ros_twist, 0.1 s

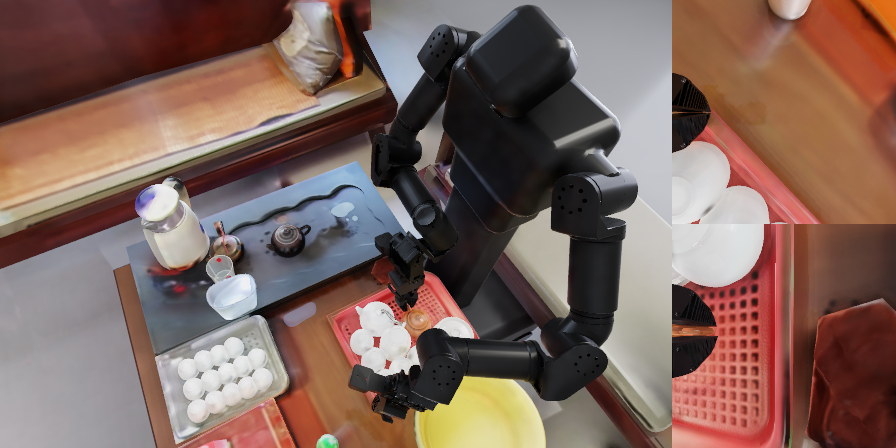R 251 106 46, 0 24 -97, -100 -6 -1, 8. L 445 312 45, 20 -16 -97, -66 -75 -1, 0. Camera 636 484 1223, -22 -50 -83, -91 41 0

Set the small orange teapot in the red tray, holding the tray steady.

right_twist: {linear: {x: 0.000, y: 0.000, z: 0.000}, angular: {x: 0.00, y: 0.00, z: 0.00}}
right_gripper: {position: 0.000}
left_twist: {linear: {x: 0.000, y: 0.000, z: 0.000}, angular: {x: 0.00, y: 0.00, z: 0.00}}
left_gripper: {position: 0.000}
